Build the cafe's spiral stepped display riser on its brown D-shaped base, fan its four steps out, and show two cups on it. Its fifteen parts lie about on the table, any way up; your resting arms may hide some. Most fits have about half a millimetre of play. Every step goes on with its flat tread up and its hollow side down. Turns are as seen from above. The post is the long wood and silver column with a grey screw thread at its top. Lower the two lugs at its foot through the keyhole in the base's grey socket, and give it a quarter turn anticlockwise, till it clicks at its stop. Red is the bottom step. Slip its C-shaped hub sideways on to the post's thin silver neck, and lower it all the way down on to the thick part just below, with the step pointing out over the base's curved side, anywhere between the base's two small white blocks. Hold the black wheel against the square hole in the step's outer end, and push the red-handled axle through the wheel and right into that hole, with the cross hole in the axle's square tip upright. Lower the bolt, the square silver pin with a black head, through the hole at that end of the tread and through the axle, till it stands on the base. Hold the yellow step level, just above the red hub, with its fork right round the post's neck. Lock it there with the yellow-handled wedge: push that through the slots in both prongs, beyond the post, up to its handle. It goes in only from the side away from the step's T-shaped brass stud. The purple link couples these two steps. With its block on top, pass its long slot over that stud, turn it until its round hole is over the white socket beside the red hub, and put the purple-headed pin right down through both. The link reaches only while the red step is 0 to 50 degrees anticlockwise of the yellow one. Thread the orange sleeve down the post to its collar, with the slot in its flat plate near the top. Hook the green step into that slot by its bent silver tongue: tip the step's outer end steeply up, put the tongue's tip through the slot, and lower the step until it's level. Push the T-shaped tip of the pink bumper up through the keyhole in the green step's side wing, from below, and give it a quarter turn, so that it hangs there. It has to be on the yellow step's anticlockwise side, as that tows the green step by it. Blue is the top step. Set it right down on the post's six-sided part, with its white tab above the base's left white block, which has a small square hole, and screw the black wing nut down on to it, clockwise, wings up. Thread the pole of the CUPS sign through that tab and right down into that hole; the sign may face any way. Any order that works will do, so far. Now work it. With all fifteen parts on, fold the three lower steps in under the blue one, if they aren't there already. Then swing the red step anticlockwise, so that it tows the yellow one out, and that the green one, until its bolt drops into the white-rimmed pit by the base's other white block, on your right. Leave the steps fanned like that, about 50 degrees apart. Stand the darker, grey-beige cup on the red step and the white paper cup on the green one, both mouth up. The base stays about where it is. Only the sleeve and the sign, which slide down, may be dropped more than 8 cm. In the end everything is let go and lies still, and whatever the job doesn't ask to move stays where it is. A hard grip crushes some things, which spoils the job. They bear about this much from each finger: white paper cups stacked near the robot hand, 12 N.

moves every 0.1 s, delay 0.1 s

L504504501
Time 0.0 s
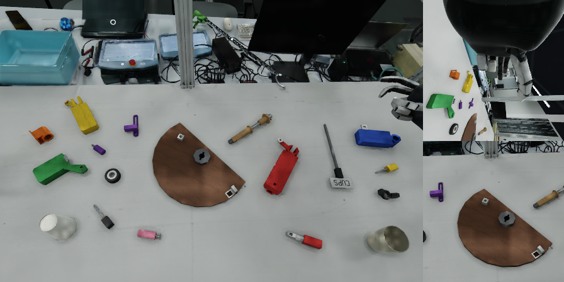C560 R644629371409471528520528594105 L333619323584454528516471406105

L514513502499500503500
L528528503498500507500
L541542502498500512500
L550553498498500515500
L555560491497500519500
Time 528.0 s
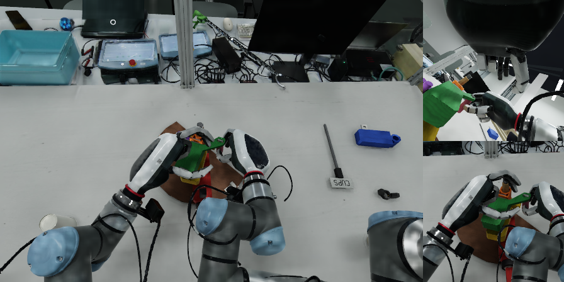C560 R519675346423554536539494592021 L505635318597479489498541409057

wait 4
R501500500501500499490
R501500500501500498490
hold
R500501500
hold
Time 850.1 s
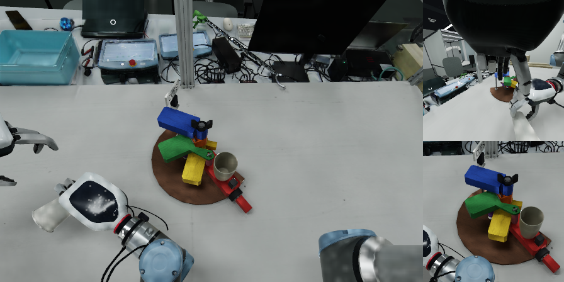C560 R415671298429571498443445561053 L404628306554579470435517426100

R503494500490503510500 L507490500507508505500
R503494501491502509500 L507490500507508505500
R503494499490502510500 L507489500508508504500
R504492500489502512500 L509488501509508505500
R506489502486503515500 L512484502512511506500
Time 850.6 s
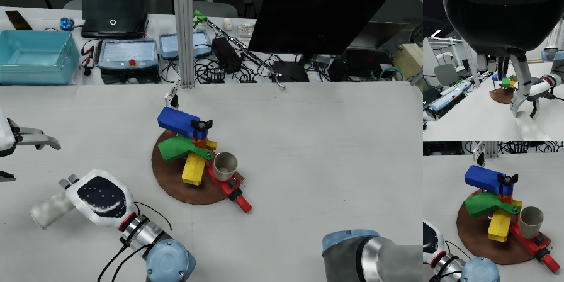C560 R416668299420559491453447571053 L407624306545585473426519436100

R506488500486502515500 L512484502512511507500
R506487501486502515500 L511484501512511506500
R507487503486502516500 L512483501512511506500
R508486503486502516500 L511485500512511506500
R509486503486502516500 L511484501512511506500
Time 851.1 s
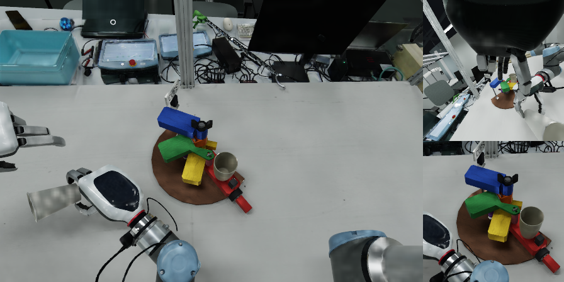C560 R419663300408535484468454583053 L413617307533593483414522453100

R510484504487502516500 L512485500512511505500
R510485504487502516500 L512484501512511505500
R512484504488501516500 L513485500512511505500
R512484504487501516500 L513485501513511505500
R514483505488501517500 L513487500513510505500
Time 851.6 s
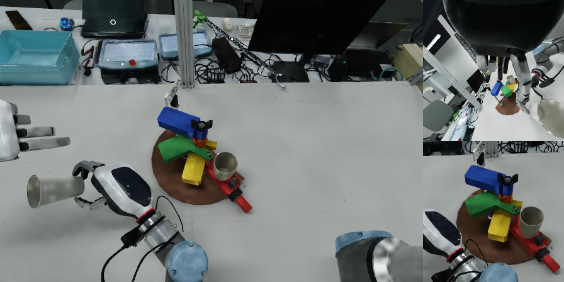C560 R423656302402508482481465592053 L418610307523597496406521473100

R514482507488501517500 L512487500513510505500
R514485505490501515500 L512489499511509504500
R512487504491501513500 L510492498509508504500
R512488505492501512500 L509492498509507503500
R507493502495500508500 L507495498506505502500
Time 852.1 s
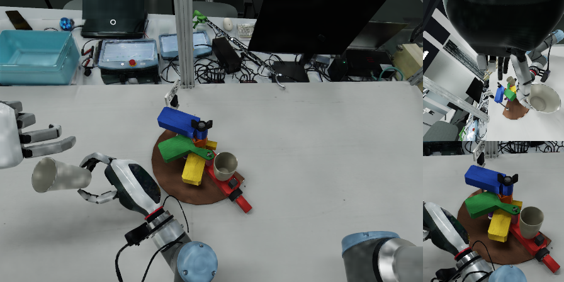C560 R429649305403482485489477597053 L423605307517598511402518490100

R508493502495500507500 L507496498505505502500
R509492503495500508500 L507496499505505502500
R513490505493500511500 L509495499508507503500
R509493503495500508500 L506498499506505502500
R509493504495501507500 L507498498506505502500
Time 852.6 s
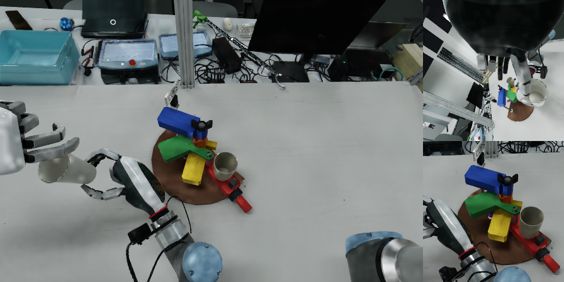C560 R433645306407467487492485598053 L426603307514597519401515500100

R509492504495501507500 L507498497505504501500
R511492504494500509500 L508497497506505502500
R510493502495500508500 L507497498506505502500
R507495501497500506500 L505498499504504501500
R507495502497500505500 L505499498504504501500
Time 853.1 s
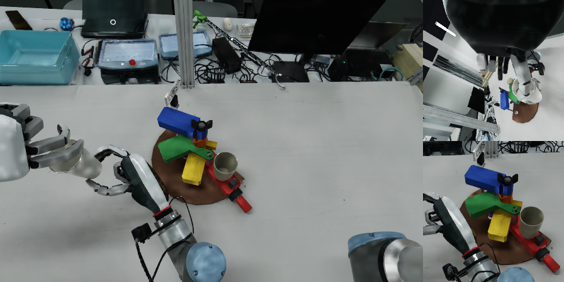C560 R437641309411456490494491599053 L428602306513595527401512508100

R506496501497500505500 L506500498504504501500
R508497502497500505500 L506500498506505502500
R507496502497500505500 L506500497505504502500
R506497501497500505500 L506499497505504502500
R505496502498500504500 L506499497505504501500
